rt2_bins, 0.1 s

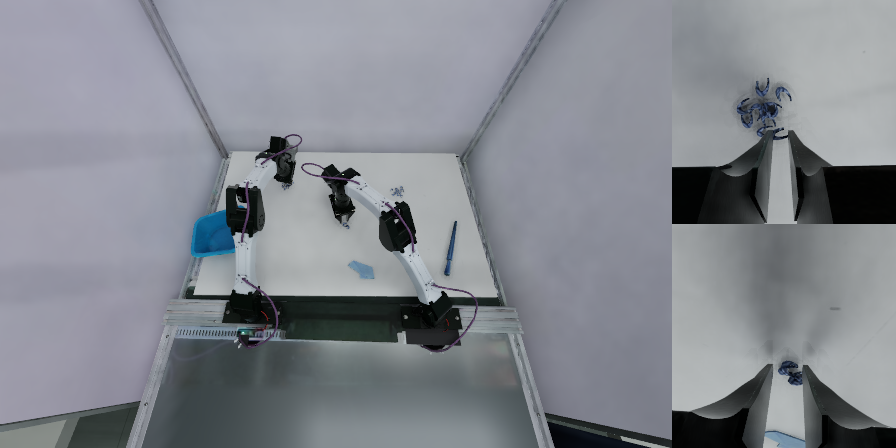R 384 0 22, 12 4 -99, 32 -95 1, 29. L 555 243 45, 50 -12 -86, -22 -97 1, 18. Camera -161 13 952, 49 2 -87, 3 -100 0

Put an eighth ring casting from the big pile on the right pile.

0 128 128 128 128 128 128 175 128 128 128 128 128 128 255
